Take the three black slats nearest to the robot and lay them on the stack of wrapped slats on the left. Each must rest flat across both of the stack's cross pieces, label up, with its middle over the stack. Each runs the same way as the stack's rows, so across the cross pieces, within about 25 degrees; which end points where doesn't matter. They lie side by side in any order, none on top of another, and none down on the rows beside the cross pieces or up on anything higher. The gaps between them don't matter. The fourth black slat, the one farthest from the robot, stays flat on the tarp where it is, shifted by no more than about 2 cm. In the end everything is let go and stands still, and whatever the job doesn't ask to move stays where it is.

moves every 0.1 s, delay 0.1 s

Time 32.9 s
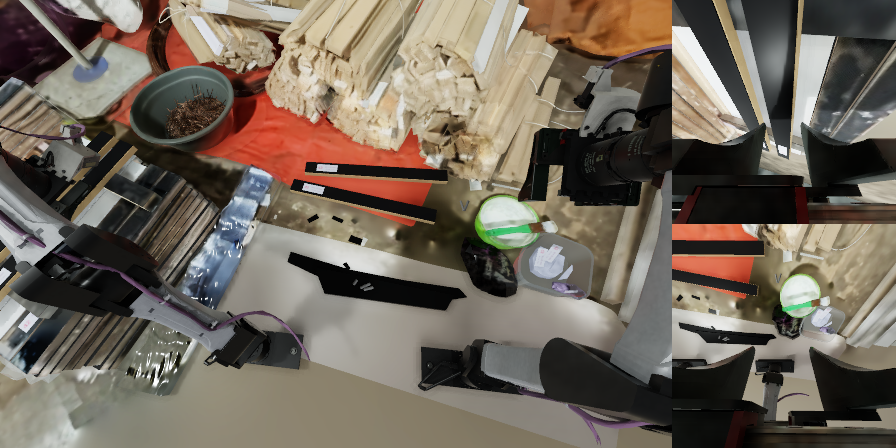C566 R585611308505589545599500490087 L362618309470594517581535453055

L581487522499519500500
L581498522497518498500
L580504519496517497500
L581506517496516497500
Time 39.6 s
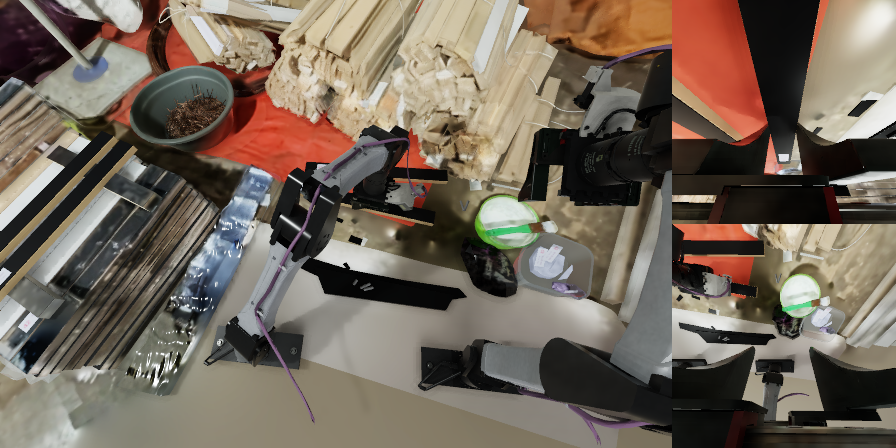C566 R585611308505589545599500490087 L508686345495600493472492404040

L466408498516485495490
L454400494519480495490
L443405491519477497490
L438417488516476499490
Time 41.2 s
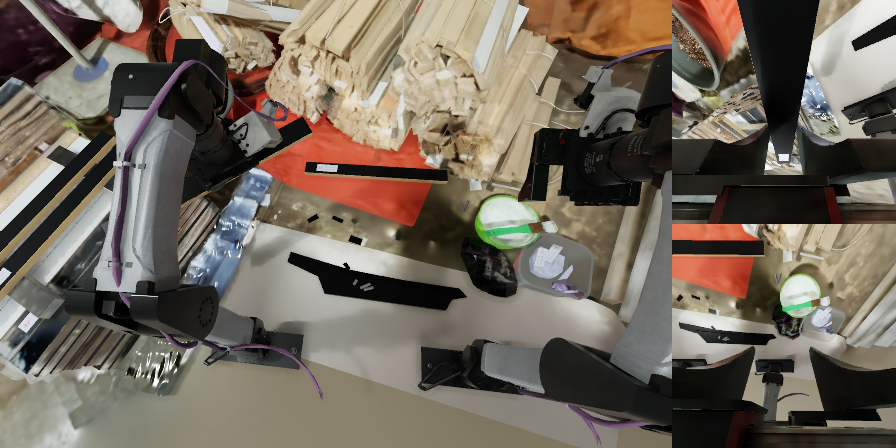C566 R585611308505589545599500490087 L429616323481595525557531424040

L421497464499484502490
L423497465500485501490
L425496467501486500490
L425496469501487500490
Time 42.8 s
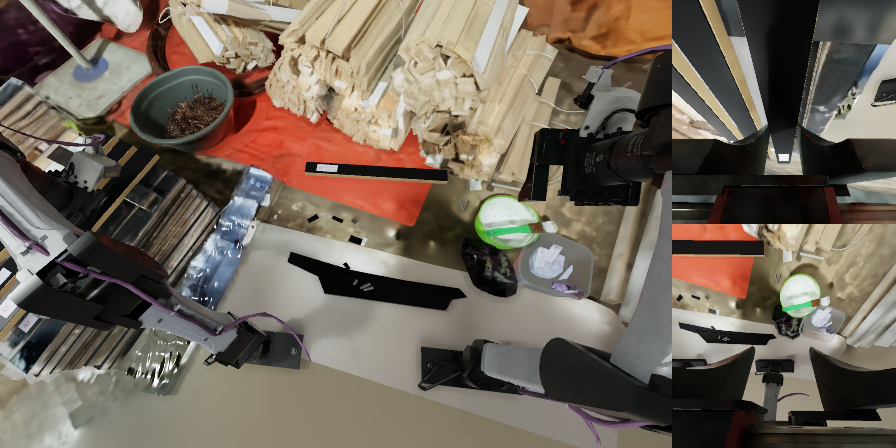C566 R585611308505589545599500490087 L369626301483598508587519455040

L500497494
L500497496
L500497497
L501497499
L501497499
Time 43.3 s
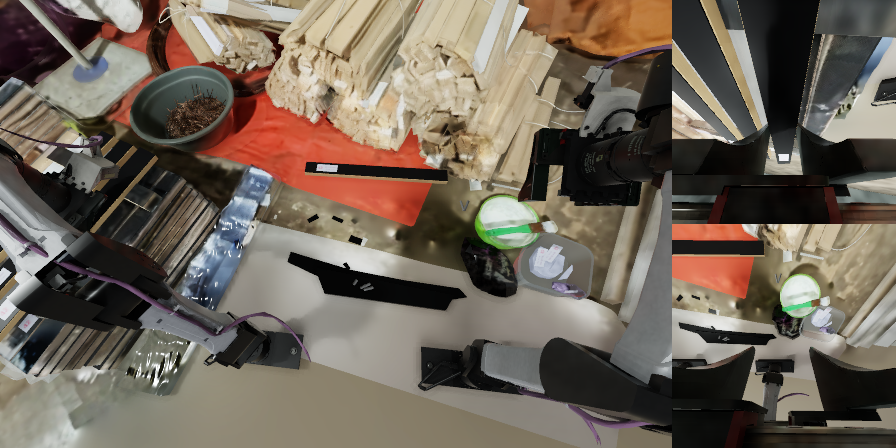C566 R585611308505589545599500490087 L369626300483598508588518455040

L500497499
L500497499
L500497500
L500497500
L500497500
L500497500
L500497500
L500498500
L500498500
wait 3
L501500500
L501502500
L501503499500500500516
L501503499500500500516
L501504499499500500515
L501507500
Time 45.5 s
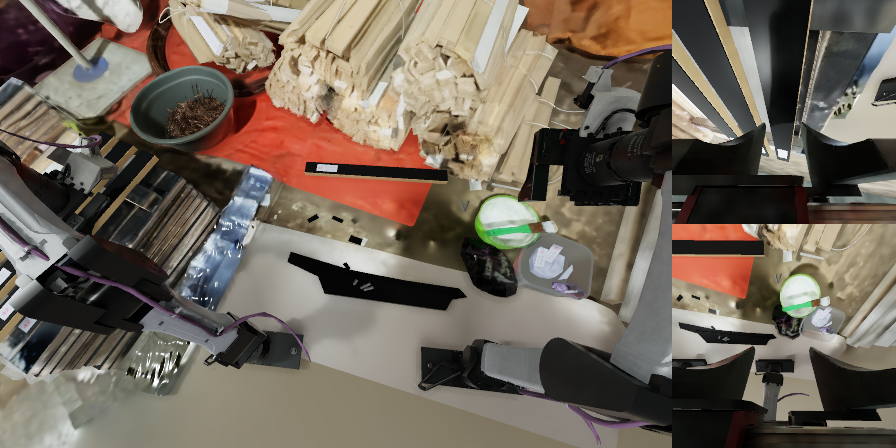C566 R585611308505589545599500490087 L370626300482598509587519456055

L499492501501500503500
L502476499503500507500
L505461497506500512500
L519449490510500514500
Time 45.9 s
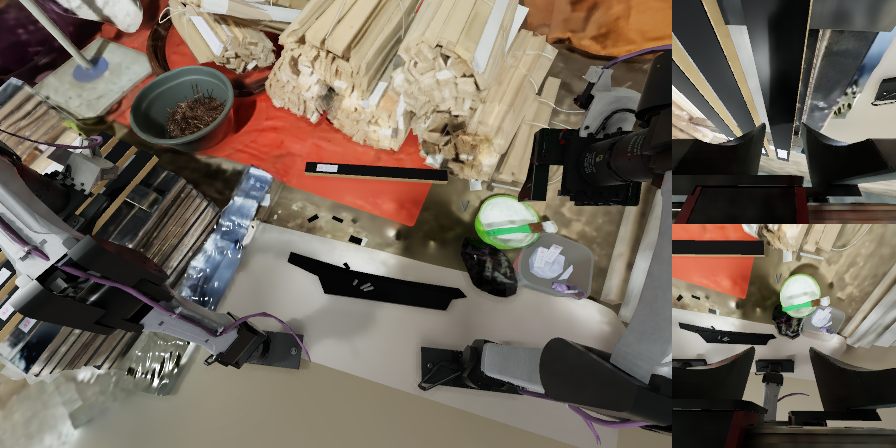C566 R585611308505589545599500490087 L370623299479597510587523456055

L534446485513501514500
L538455484512502511500
L535470486509502507500
L523487494505501502500
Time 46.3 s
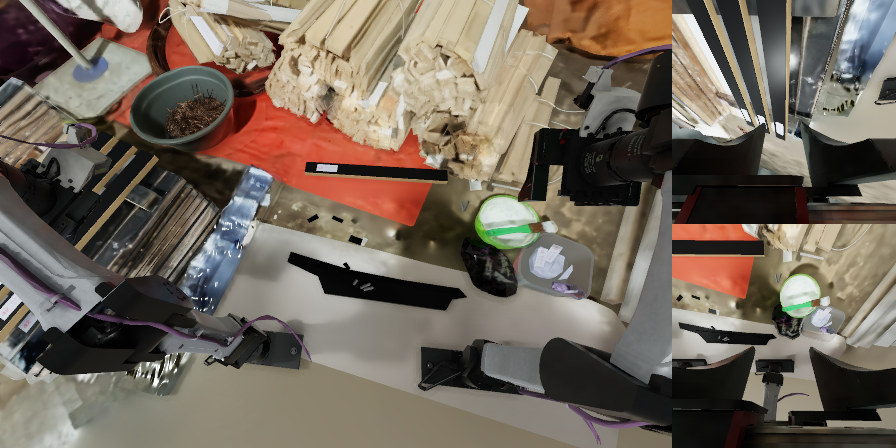C566 R585611308505589545599500490087 L379606294465591522581541458055

L515497499503501499500
L509503502501500497500
L506504503501500497500
L505504503501500497500
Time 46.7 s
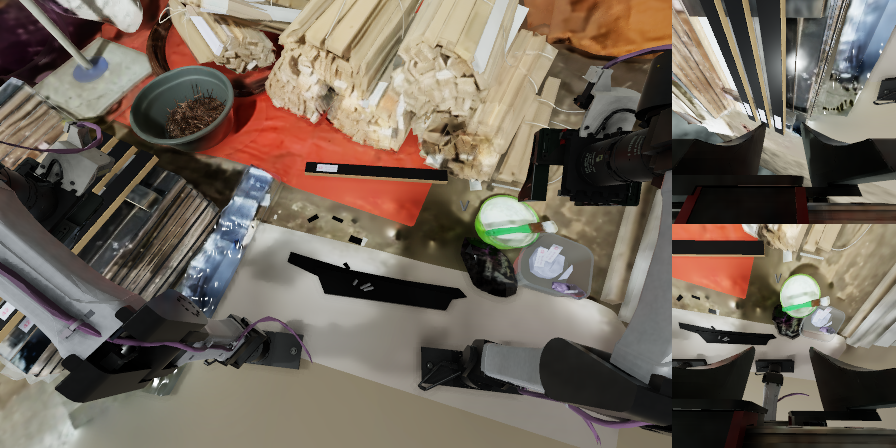C566 R585611308505589545599500490087 L383603292462589525579545459055

L505504503501500497500
L505503503
L505503503
L504502503
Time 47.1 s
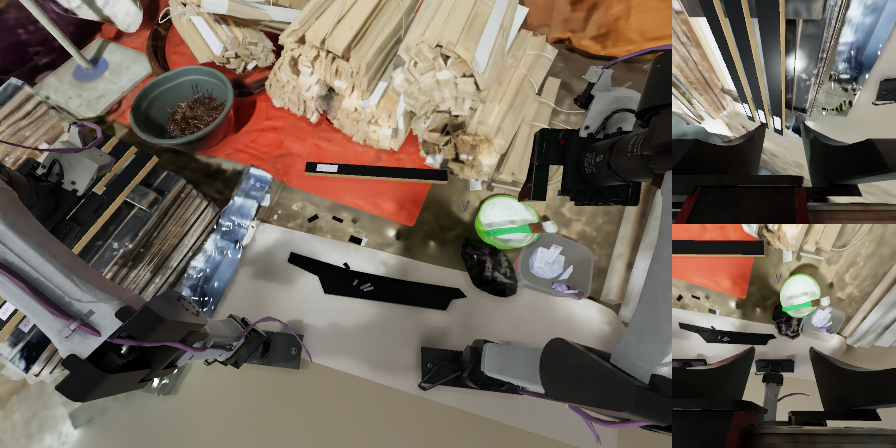C566 R585611308505589545599500490087 L383603292463589526580545460055

L503502502
L502501500
hold
hold
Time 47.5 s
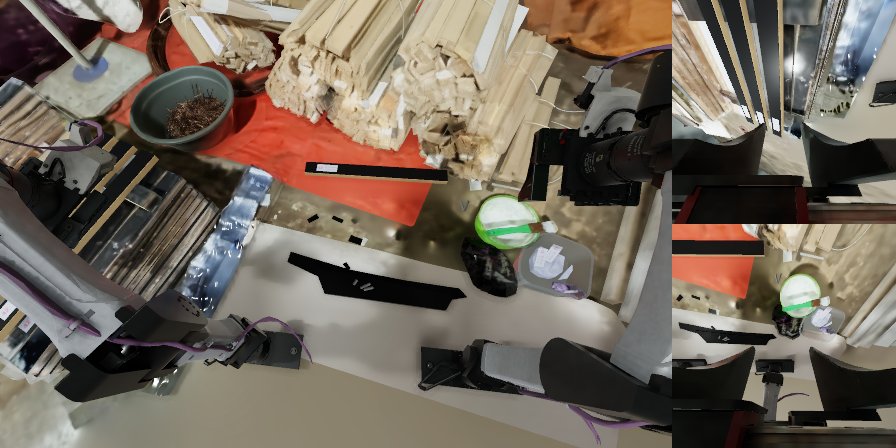C566 R585611308505589545599500490087 L384604293464590526580544460055

hold
hold
hold
hold
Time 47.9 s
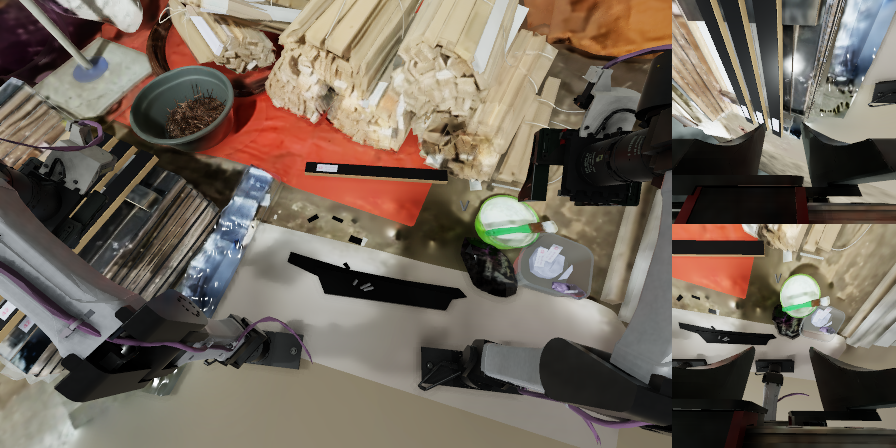C566 R585611308505589545599500490087 L384604293464590526580544460055

hold
hold
hold
hold
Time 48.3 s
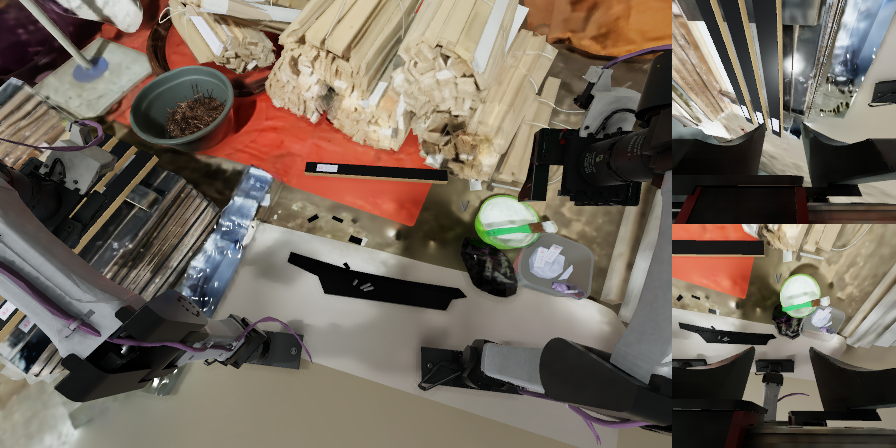C566 R585611308505589545599500490087 L384604293464590526580544460055

hold
hold
hold
hold
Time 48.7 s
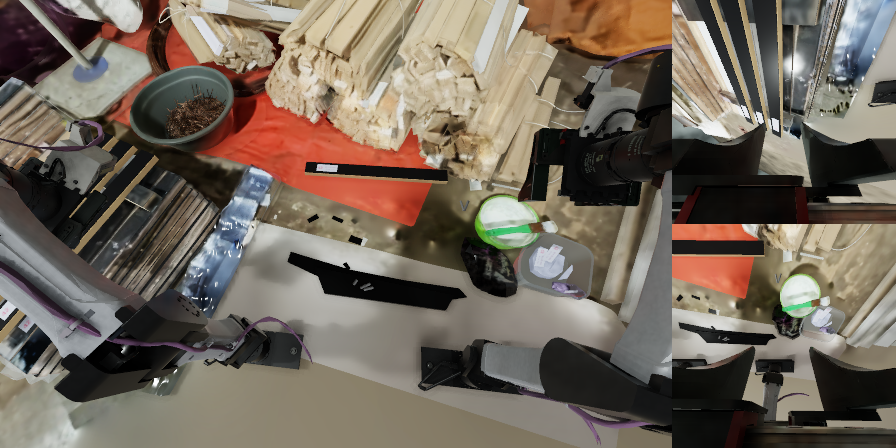C566 R585611308505589545599500490087 L384604293464590526581544460055

done
